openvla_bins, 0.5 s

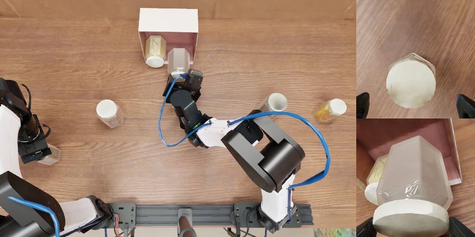R 3 -136 791, -16 -78 60, 92 11 38, 64. L -418 81 673, -31 45 84, -49 -83 26, 81. Camera 791, 2 -31 -95

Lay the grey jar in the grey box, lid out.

129 86 143 128 128 129 65 128 128 128 128 128 128 218
